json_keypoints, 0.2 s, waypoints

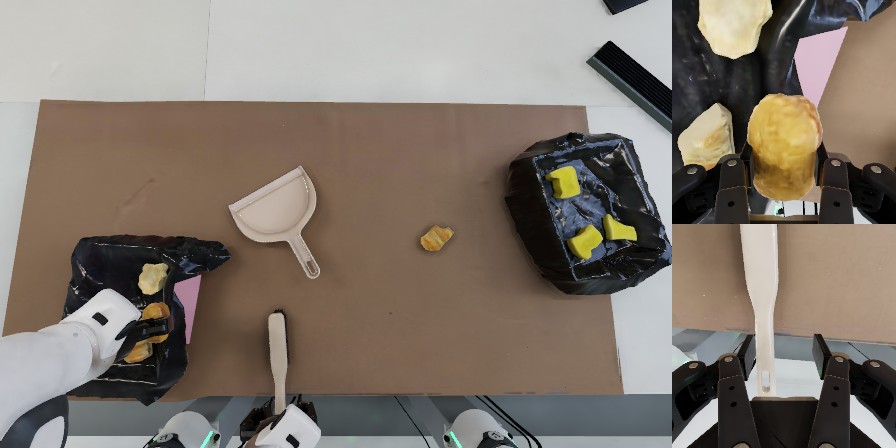R 185 99 117, 5 1 -100, 9 -100 0, 56. L 354 365 152, 1 1 -100, 16 -99 -1, 42. Camera 474 6 761, 14 -2 -99, 0 -100 2
{"right": {"points": [179.7, 98.3, 237.0, 181.9, 136.8, 117.2, 188.4, 61.3, 117.0]}, "left": {"points": [352.9, 364.2, 271.6, 359.1, 334.2, 151.5, 349.3, 395.8, 151.8]}}

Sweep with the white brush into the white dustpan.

{"right": {"points": [179.4, 126.1, 222.6, 175.3, 163.5, 102.6, 183.5, 88.1, 102.7]}, "left": {"points": [324.9, 422.4, 278.5, 326.1, 412.2, 158.4, 322.4, 433.9, 158.6]}}
